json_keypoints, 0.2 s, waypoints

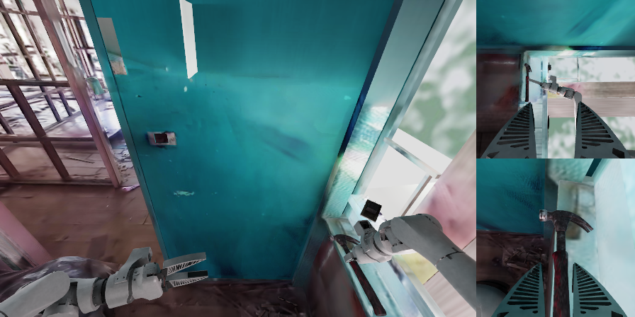R 509 -475 872, 33 -12 -93, 5 -99 14, 55. L 363 119 1074, 26 -96 0, 0 0 100, 83. Base. Camera 60 29 1643, 84 -1 -54, 0 -100 3
{"right": {"points": [469.3, -460.3, 984.0, 507.7, -437.6, 866.5, 511.1, -511.7, 877.2]}, "left": {"points": [331.4, 234.5, 1074.3, 363.3, 118.7, 1125.7, 363.0, 118.7, 1022.6]}, "base": [0.0, 0.0, 0.000]}

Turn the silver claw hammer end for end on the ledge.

{"right": {"points": [480.9, -465.3, 967.7, 512.8, -441.8, 848.1, 516.3, -517.5, 858.6]}, "left": {"points": [331.3, 234.5, 1074.3, 363.3, 118.7, 1126.2, 363.0, 118.9, 1021.8]}}
